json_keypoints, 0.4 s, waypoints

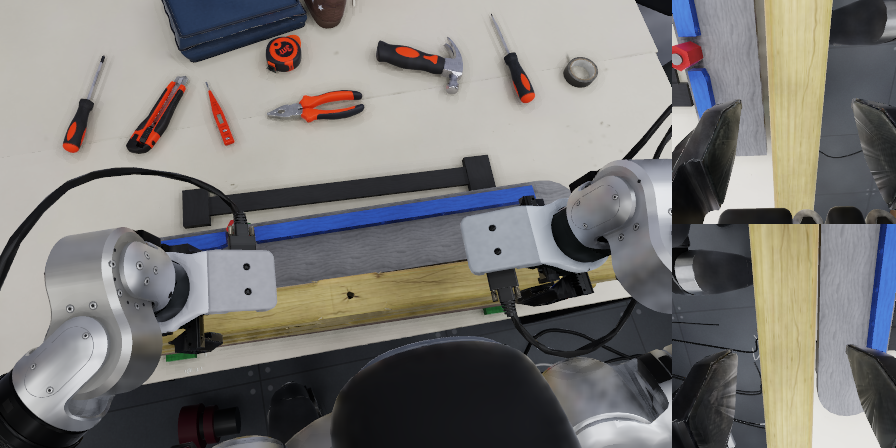R 152 -146 218, 0 17 -98, 100 -5 -1, 62. L 170 161 222, 0 -14 -99, -100 5 -1, 61. Camera 86 52 682, 30 -6 -95, -19 -98 0
{"right": {"points": [152.6, -167.0, 335.9, 111.5, -144.1, 218.2, 192.9, -148.3, 217.3]}, "left": {"points": [170.0, 178.0, 340.5, 129.5, 163.4, 221.3, 210.6, 159.0, 222.0]}}

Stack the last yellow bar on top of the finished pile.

{"right": {"points": [179.6, -200.2, 336.4, 157.9, -177.5, 213.5, 239.3, -182.0, 226.0]}, "left": {"points": [199.4, 208.4, 337.1, 176.3, 192.7, 213.4, 256.9, 188.8, 225.8]}}
